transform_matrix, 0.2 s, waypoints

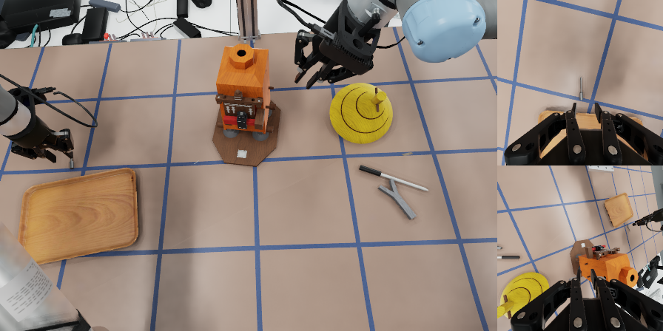R 598 -119 276, 1 43 -90, 31 85 42, 25. L 559 506 72, 2 1 -100, 22 -97 -1, 42. Camera 166 -19 798, 42 4 -91, -3 -100 -5
right matrix: -0.949 0.314 0.009 0.598 0.286 0.854 0.435 -0.119 0.129 0.416 -0.900 0.276; gripper: 0.025
left matrix: 0.975 0.223 0.017 0.559 0.223 -0.975 0.011 0.506 0.019 -0.007 -1.000 0.072; gripper: 0.042

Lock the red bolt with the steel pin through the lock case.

right matrix: -0.949 0.314 0.009 0.598 0.286 0.854 0.435 -0.118 0.129 0.416 -0.900 0.276; gripper: 0.024
left matrix: 0.971 0.239 0.011 0.559 0.239 -0.971 0.004 0.510 0.012 -0.001 -1.000 0.071
